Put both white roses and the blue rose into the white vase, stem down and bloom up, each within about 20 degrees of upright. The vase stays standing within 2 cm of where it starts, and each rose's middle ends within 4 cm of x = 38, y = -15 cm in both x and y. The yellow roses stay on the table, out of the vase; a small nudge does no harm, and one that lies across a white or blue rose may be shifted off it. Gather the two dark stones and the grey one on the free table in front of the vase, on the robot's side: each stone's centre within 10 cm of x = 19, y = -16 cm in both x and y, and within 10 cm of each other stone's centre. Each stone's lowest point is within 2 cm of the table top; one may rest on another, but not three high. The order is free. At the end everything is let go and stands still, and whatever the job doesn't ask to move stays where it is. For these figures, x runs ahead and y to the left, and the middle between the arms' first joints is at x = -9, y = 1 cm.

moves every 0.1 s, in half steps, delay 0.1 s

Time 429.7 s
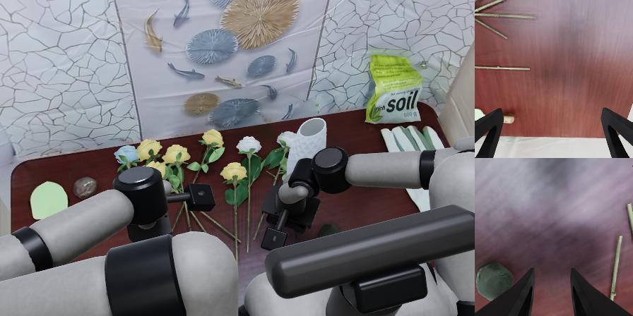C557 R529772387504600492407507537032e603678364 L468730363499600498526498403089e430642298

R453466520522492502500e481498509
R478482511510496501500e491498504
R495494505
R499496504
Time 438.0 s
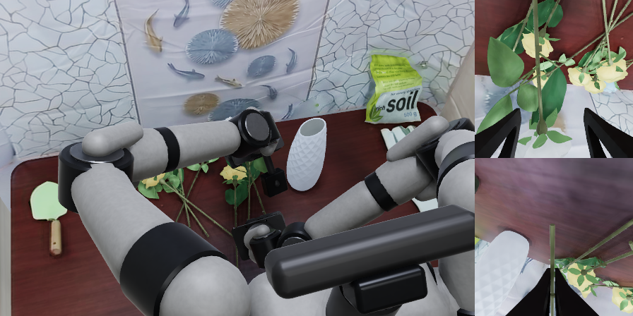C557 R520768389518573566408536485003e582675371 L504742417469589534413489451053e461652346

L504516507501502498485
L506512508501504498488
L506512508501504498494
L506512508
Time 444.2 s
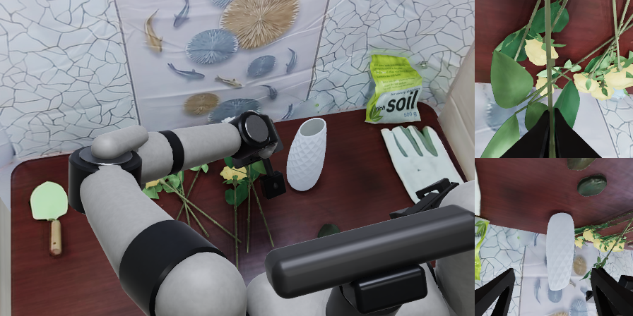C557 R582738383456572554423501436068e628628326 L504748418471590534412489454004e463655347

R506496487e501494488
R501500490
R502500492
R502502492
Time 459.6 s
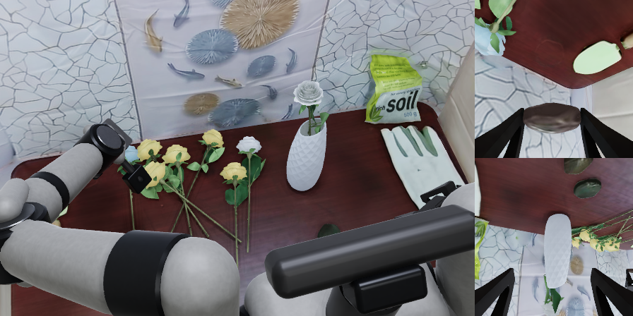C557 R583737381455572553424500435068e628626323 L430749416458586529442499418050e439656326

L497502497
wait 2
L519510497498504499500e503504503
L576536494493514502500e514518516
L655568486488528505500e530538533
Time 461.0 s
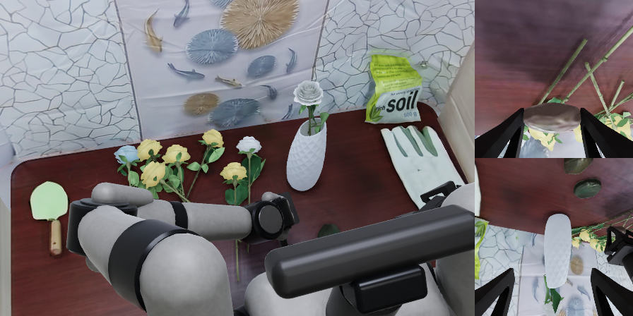C557 R583737381455572553424500435069e628626323 L515770392472588538410489459050e461675341

L713460377510542486500e576532525
L694454387505538481500e570530519
L605464441505520489500e542514511
L535482487505506495500e515502504
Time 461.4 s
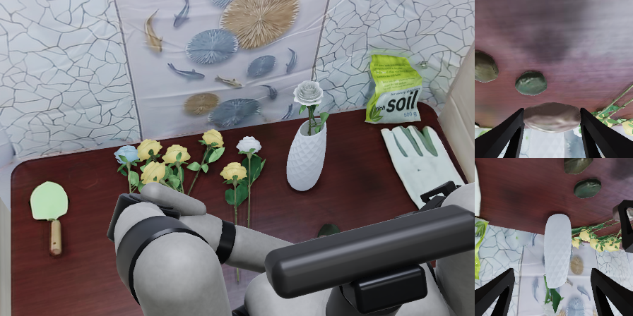C557 R583737381455572553424500435069e628626323 L549763372489588547402497481050e472680345

L510492501
L504496501
L505496503
L505496503
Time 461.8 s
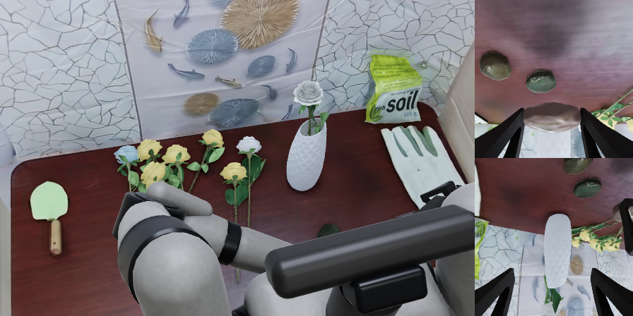C557 R583737381455572553424500435069e628626323 L551762371490587548402499482050e474680345

L505496505
L503496503
L501498502
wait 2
L502510501
L502524501
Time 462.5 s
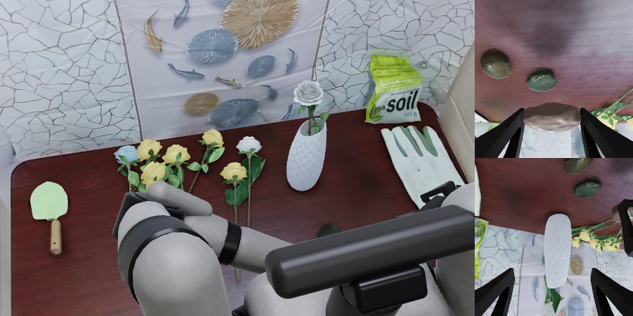C557 R583737381455572553424500435069e628626323 L551762371490587549402499482050e474681345

L500538500
L503544495
L505544495
L507544496
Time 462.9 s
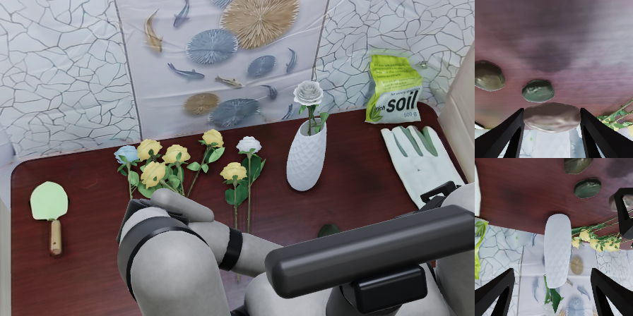C557 R583737381455572553424500435069e628626323 L550769372489586549402498481050e475684344

L506544493
L506544493
L505544495
L507546496
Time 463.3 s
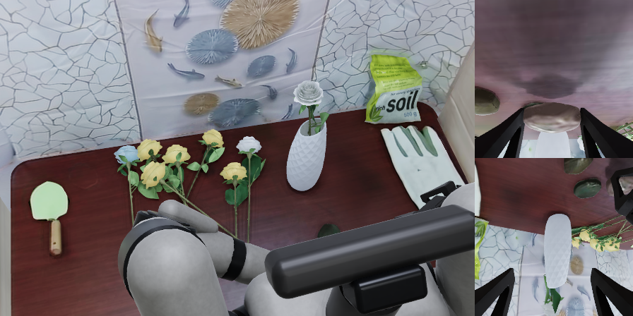C557 R583737381455572553424500435069e628626323 L550777372489586549402498481050e477688342

L508528494498502499514
L508510492498502499514
L508500494500502500511
L503502495
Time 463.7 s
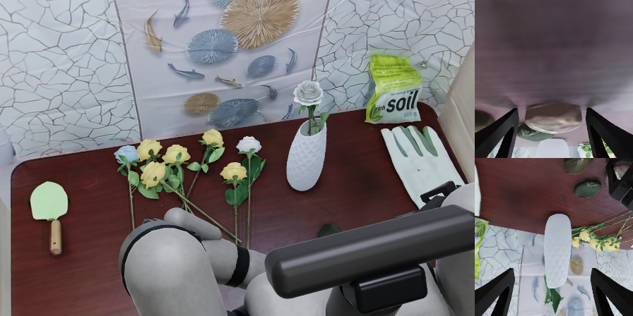C557 R583737381455572553424500435069e628626323 L550782372489586549402498480062e479691341

L503502497
L503502495
L501500496
L501482496
L499466498
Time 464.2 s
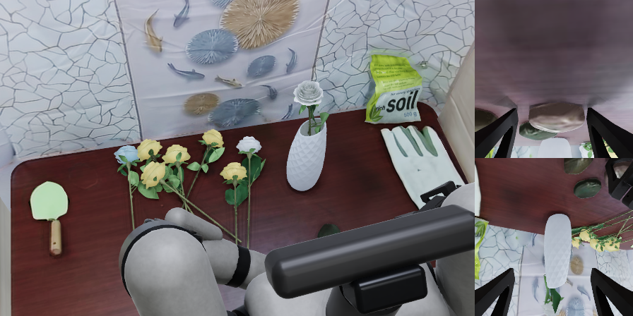C557 R583737381455572553424500435069e628626323 L551782372490586549402499481063e479691341

L498446501500500500495
L492440506499498502495
L488438505499498502490
L492434508500498500490
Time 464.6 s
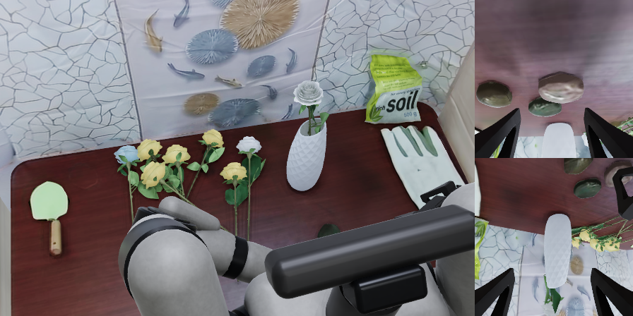C557 R583737381455572553424500435069e628626323 L552771370491587549401499484057e477686343

L492460506499498502490
L490486508499498502490
L492500506499498502490
L493502504500496500490
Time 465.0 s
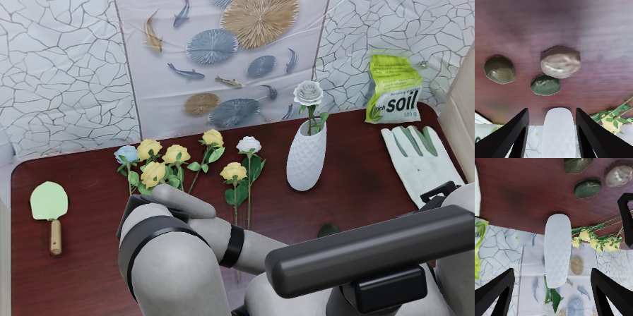C557 R583737381455572553424500435069e628626323 L552764371491586549401499484040e475682345

L495502503500496500495
L495500503
L495500503
L497500503
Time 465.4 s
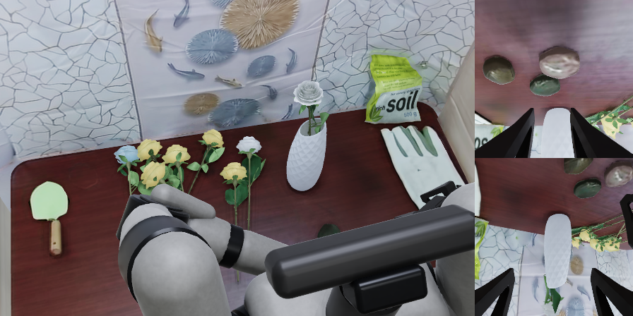C557 R583737381455572553424500435069e628626323 L552764371491586549401499483033e475682345

hold
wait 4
L498502508e496498499
L490504528502502499500e490498497
L479506556505506497500e479496494
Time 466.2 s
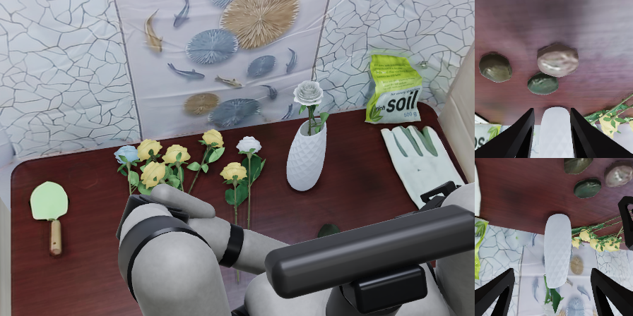C557 R583737381455572553424500435069e628626323 L551764373490586550402499482033e474682345

L459512582507508498500e467494491
L437514603506508500500e459492489
L411516615506508502500e452488485
L385516618506508502500e447484482
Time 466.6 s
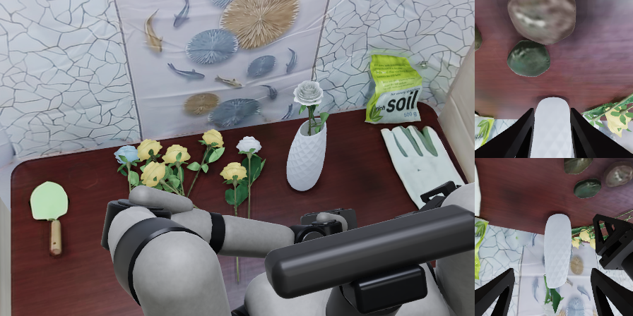C557 R583737381455572553424500435069e628626323 L543766390494585553401502485033e468680343

L357516615501508502500e444480479
L331512604497508503500e440476476
L311504586495504503500e439474473
L296500563491502502500e440470469
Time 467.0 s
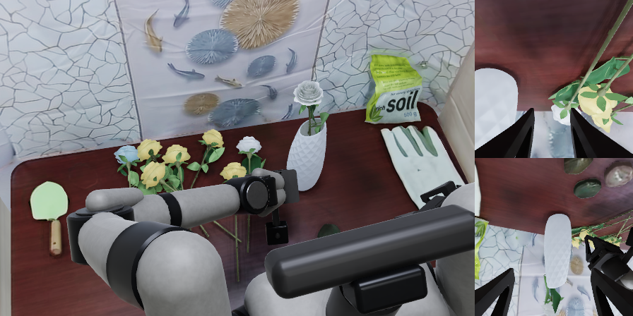C557 R583737381455572553424500435069e628626323 L515768413497584553401503490033e457677339

L295494538488500499500e444470468
L300482519486498498500e448468469
L316474500485496496500e456470470
L342470488487494494500e464472474
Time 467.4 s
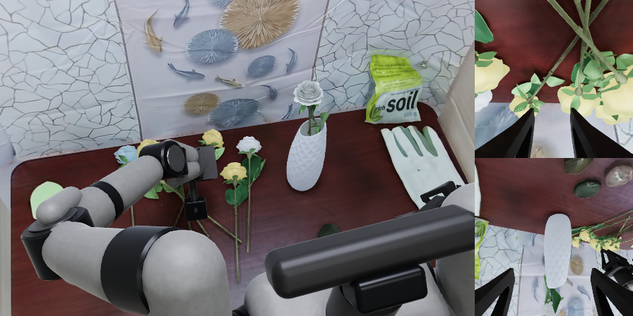C557 R583737381455572553424500435069e628626323 L476765421498589547401505488033e447671333

L370472482489494495500e471476478
L408478479491496495500e478482482
L446486485495498497500e487490488
L482494489e495496495
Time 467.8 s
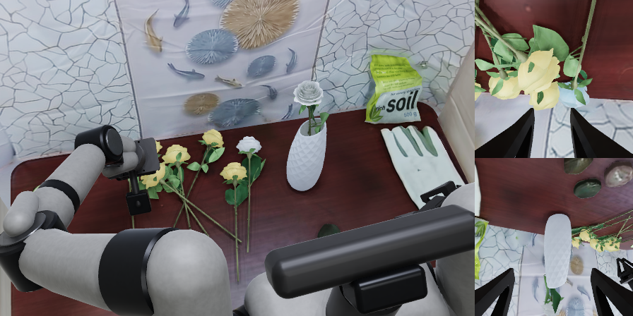C557 R583737381455572553424500435069e628626323 L451760419499591541402507482033e441667329

L503500495
L507500496
L509502498
L507502498
L509500496
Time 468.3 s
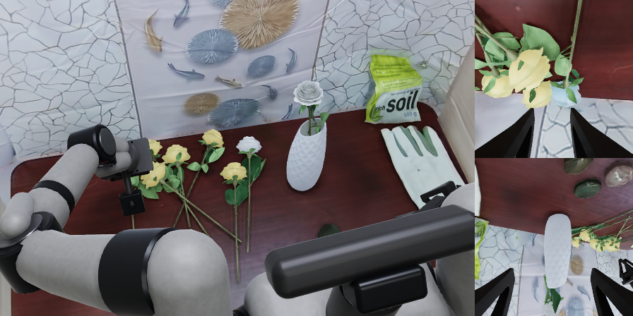C557 R583737381455572553424500435069e628626323 L449759418499591540402507481033e441667328

L505500497
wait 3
L493524504
L483550508500502500500
L477570508
